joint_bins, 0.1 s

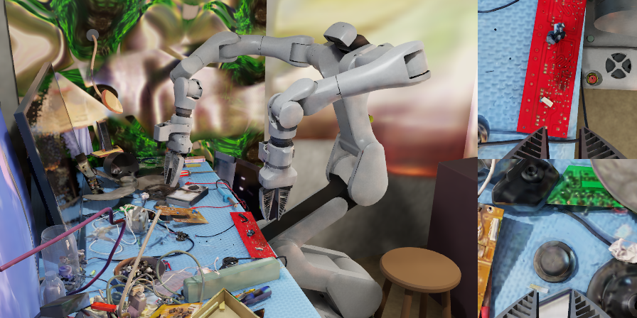R joints 27 -36 -109 -82 141 -52 -44, 591 -113 89, 24 8 -97, 33 -94 0, 26. L joints -88 76 173 -118 -27 26 -62, 395 339 131, 1 -17 -98, -100 -4 0, 27. Camera 965 1626 817, -32 -88 -34, -94 34 0

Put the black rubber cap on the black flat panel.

128 128 128 128 127 128 129 59 128 128 128 128 128 128 128 58
